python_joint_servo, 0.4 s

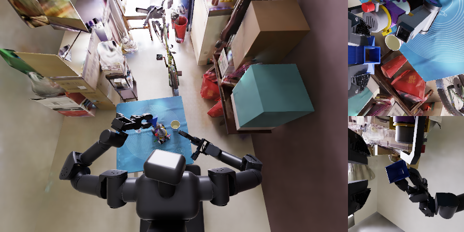R joints -19 -62 71 -104 61 2 -57, 336 -79 303, 44 83 33, -30 -21 93, 27. L joints -21 67 -21 -140 179 -26 60, 406 132 375, 33 -57 -75, 80 -26 54, 28. Camera 74 -34 1341, 35 0 -94, -2 -100 -1
right.servo_j([-0.334, -1.076, 1.247, -1.821, 1.056, 0.039, -0.996])
right.gripper.move(0.027)
left.servo_j([-0.366, 1.163, -0.366, -2.439, 3.122, -0.460, 1.053])
left.gripper.move(0.028)

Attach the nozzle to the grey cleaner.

right.gripper.move(0.028)
left.servo_j([-0.232, 0.962, -0.259, -2.543, 3.104, -0.615, 1.079])
left.gripper.move(0.000)
